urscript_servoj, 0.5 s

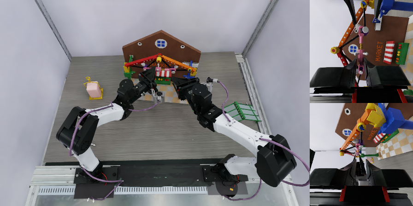R joints 36 71 44 17 19 85, 359 -75 259, 94 28 -18, -13 -18 -98, 30. L joints -33 98 51 51 17 85, 428 19 255, 65 -75 7, 0 -10 -100, 20. Camera -162 7 966, 50 1 -87, -1 -100 -2
servoj([0.6199, 1.2444, 0.7710, 0.3005, 0.3311, 1.4873]) # right
rq_move(166) # right
servoj([-0.5733, 1.7089, 0.8866, 0.8985, 0.2992, 1.4913]) # left
rq_move(196) # left

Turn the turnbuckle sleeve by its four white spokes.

servoj([-0.5761, 1.6909, 0.9006, 0.8094, 0.2914, 1.5685]) # left
rq_move(255) # left
